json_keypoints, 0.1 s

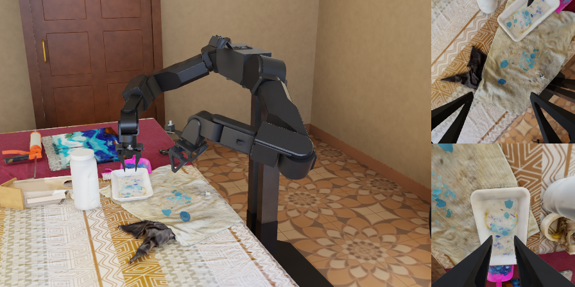R 560 -16 109, 4 8 -100, 98 -20 3, 37. L 432 251 213, 26 -30 -92, -76 -65 0, 99. Base. Camera 852 1621 805, -34 -88 -34, -93 36 0
{"right": {"points": [554.6, -25.9, 228.7, 531.8, -10.3, 108.4, 587.8, -21.7, 109.9]}, "left": {"points": [401.6, 287.8, 322.6, 387.3, 212.8, 212.6, 477.7, 290.0, 212.4]}, "base": [0.0, 0.0, 0.000]}

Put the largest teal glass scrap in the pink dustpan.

{"right": {"points": [567.1, -6.1, 211.1, 541.7, 5.1, 90.8, 599.2, -1.8, 92.0]}, "left": {"points": [401.7, 287.9, 322.6, 387.4, 212.8, 212.7, 477.7, 290.1, 212.4]}}
